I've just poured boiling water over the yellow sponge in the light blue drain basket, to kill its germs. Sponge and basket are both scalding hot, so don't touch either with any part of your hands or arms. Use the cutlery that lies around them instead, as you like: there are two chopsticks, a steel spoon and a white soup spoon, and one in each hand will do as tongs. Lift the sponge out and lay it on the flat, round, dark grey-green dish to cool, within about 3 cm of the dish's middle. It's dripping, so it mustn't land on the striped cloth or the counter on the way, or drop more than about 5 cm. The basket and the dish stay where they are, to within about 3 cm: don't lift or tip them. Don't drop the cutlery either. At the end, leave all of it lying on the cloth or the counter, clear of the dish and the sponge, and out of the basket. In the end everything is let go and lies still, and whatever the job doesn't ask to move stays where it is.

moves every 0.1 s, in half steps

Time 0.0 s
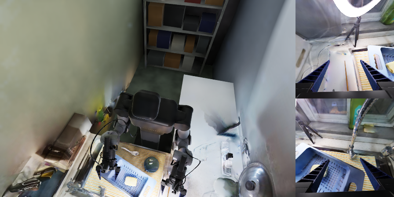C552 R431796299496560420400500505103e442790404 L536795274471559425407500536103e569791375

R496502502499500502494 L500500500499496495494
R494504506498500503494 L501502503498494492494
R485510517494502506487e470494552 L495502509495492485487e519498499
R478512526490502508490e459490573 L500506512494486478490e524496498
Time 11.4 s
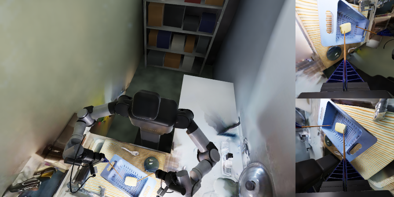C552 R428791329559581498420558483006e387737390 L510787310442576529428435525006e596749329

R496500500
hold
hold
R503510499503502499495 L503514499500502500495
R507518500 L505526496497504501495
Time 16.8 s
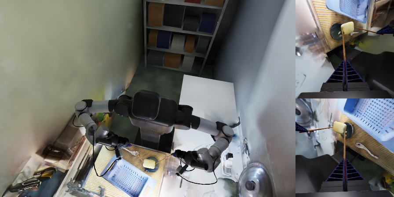C552 R469779355562579503422562488006e384726398 L542778339441576529431434530006e624737362

R527554521e504542500 L525556521
R516534509 L513534513
R510530506 L507530509e504500516
R507538500 L506538506e503502515
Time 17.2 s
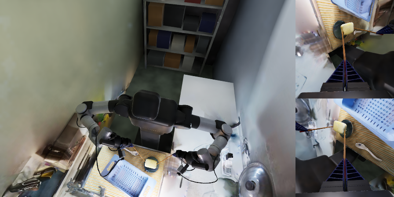C552 R472787357562578504423562488006e385731398 L544786341441576529431434531006e625741368

R509538505 L507540509
R506524501 L504526505
R504520500 L502522504
R504520500 L502522504
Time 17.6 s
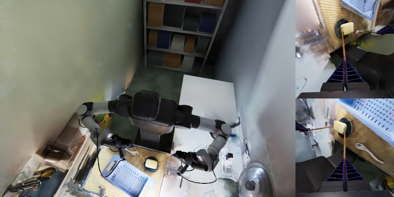C552 R473792358562578505423562488006e385734398 L545791342441576529431435530006e625742370

R504518500 L502522504
R504516498 L503518502
R504514498 L503516502
R501510498 L502510504
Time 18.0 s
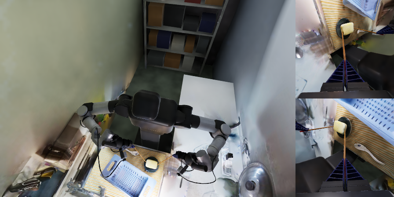C552 R473795358562578505423562488006e386736398 L546794343441575529431434530007e625744371

R501510498 L502510504
R502512497 L502514501
R504512498 L501516503
R502508497 L501510503
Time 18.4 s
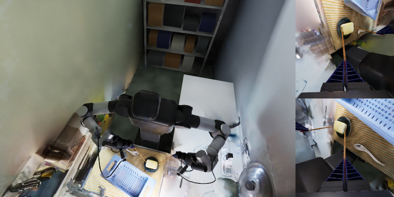C552 R473797358562578505423562488006e386737399 L546796343441576529431434530007e625744371

R501504498 L502504501
hold
hold
L501502503
L501502503
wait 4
R496500500 L504502500
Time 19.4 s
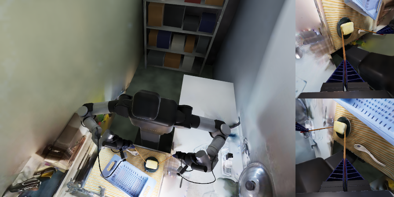C552 R473797358563578504423563488006e386737399 L546796343441575529431434530007e625744372

R493502500 L510502499
R483500502 L518500497
R475498504 L523498493
R471486502 L526486492
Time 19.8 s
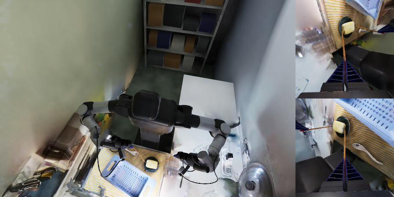C552 R471796359563577505423563488006e385735401 L549796343441575530431434530007e625743373

R471476502 L527474493
R477460500 L522458494
R483450502 L516448493
R484466500491500495495 L511462490497496498494
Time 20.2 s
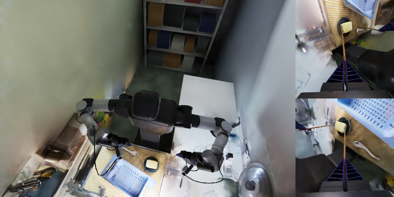C552 R467788359564577503424564488006e384727405 L553788342441575529431434529007e626740374

R481486496484500491495 L508480486495494497494e509470505
R478508501482502487495 L506496485492494498494e508476507
R477516500480500483495 L507506481492494498494
R473522503481504484495e507494562 L503512479492492498494
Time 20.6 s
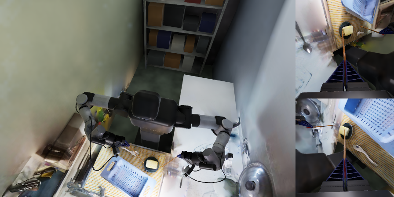C552 R463789358572569493432569477006e384722416 L554787339440577523429436529007e627737375

R470522499479506485495e510510566 L503512476490492497494
R467520501476508486495 L500514472489492496494
R459520499473510487495 L498516468486490496494
R452520502472514488495 L494520466483490497494
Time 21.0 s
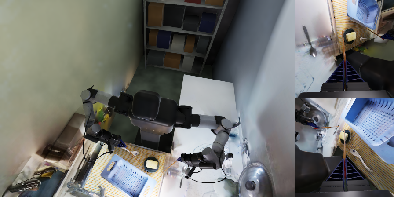C552 R456793358578558476437570465006e388727431 L553790332441580512425440530007e627739377

R449520505472516488495 L492522465483490497494
R443518506472520493495 L489524463481490496494
R439516506473522495495 L487526462480490495494
R437514509475524499495e574550576 L485528463480492495494
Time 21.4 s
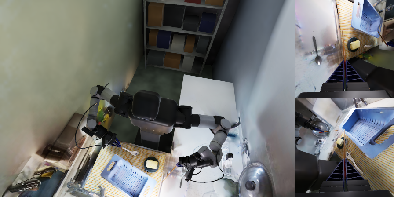C552 R445797359576547454436564459006e400737449 L551796324443582496421447532007e626742379

R437514509477526503495e581554568 L485530463478492494494
R437514509477528507495 L482532464476492493494
R437514509481530509495 L479532465476492493494
R437516512484530511495 L478532466475492495494
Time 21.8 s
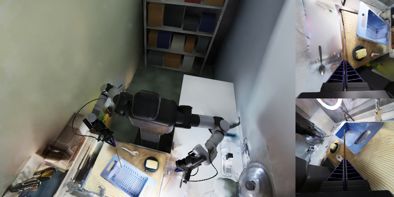C552 R432799361562541433424554463006e416746460 L548802316448583477416457534007e625746380

R438518510485530514495e591552530 L479534469474492494494e485542514
R441520509490530517495e596558522 L481536473475492492494
R446516505490530517495 L480534474475494492494
R449516507492530518495 L483536478475494492494
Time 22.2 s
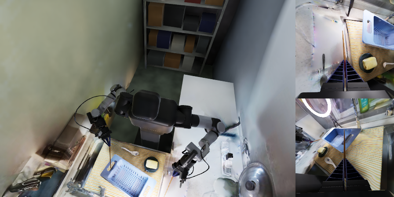C552 R420804362540541418412541478006e433754465 L546810309456579458412470536007e621755384

R454522510496530519495e581534504 L483536481475494492494
R461526507499528521495e584538496 L486540485476492493494
R464524502499526521495 L488542488475492495494
R467532504501526522495 L494546494474494494494
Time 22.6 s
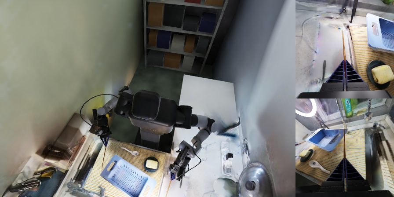C552 R411810364515545412404527497006e449759465 L543818305463571440409483537006e612766394

R474540505504528521495 L499552497475494492494
R483546502506526522495 L503556502474492494494
R488548500507524523495 L508556507474492494494e430522587
R497548498508520518495e535494500 L512556514478494494494
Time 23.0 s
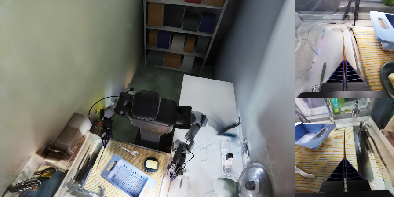C552 R406820365490550414402509517006e461761464 L544827304469558425406495535006e600771410

R503544495505514515495e516488505 L513548513481496496494
R510538499506508510495 L513540513488498497494
R507530500504506505495 L509532508494498499494
R503524499e483492509 L507526504
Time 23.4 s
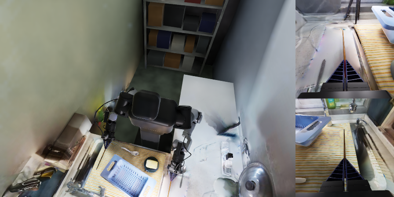C552 R407827364481552417403502523006e464760464 L545834306471552420406498533006e592772417

R501522498502502501495e469488514 L506520501497500498494
R504520500 L504516500
R504516500 L504516500
R502514501502500501495e472488512 L504512500
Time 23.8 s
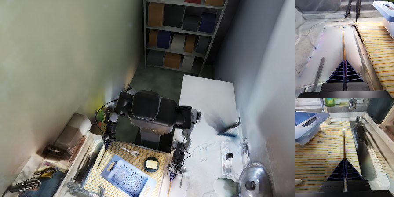C552 R407830364479552417403501525006e460759465 L546838307471551419406499533006e591773418

R501512498e464484514 L503510499498500499494
R506514501502500501495 L504510498
R503512502 L505510499497500498494
R503508499e477490507 L504504498
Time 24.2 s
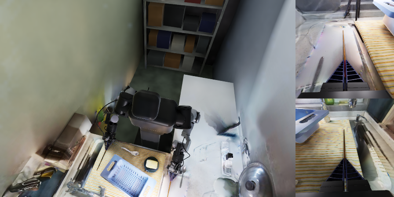C552 R407832364478552418403500525006e457758466 L546839307470550418406500534006e589773418

Re474490508 L505502499
R504502500 L505502499
L505502499
L505500499
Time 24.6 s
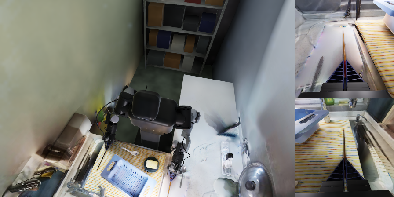C552 R407832364479552418403500525006e454757467 L546840307471550418406500534006e589774418

hold
hold
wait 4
R500498500500500500516 L500498500500500500515
R500498500500500500516 L500498500500500500515
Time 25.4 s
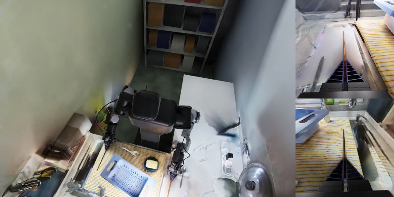C552 R407832364479553418403500525014e454756467 L546839307471550418406500534013e590773418

R500484500500500500518e477480512 L500484500502500501518
R498470499500500500508e475470515 L500470500502498501508
R495440497499498502534 L503440495499500502534
R486420496499500502531 L510420492499500502531
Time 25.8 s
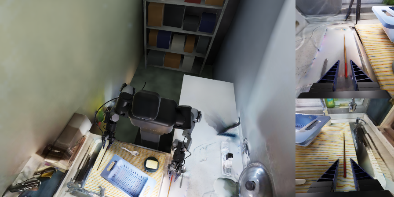C552 R407824364479553418403500525046e451751470 L547831306471550419406500533046e593771419

R481422496499500502524 L512422488497500501524
R484434495499500502509e493472512 L508434491499500502509
R489464498e490480508 L505466496
R497488498 L499486497
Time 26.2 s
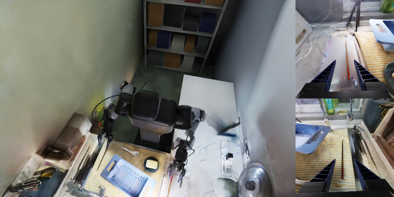C552 R404814363479553418403500525062e452747472 L549821305471550418406500533062e598767418

hold
hold
hold
hold
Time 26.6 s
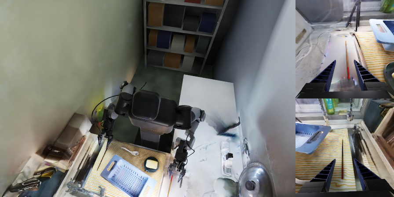C552 R404814363479553418403500525062e452747472 L549821305471550418406500533062e598767418

hold
hold
hold
hold
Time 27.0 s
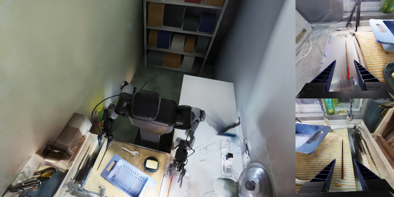C552 R404814363479553418403500525062e452747472 L549821305471550418406500533062e598767418

hold
hold
hold
hold
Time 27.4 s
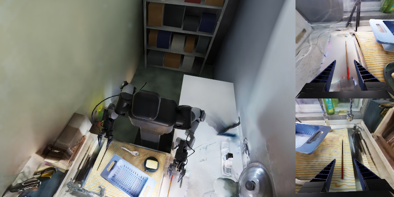C552 R404814363479553418403500525062e452747472 L549821305471550418406500533062e598767418

done
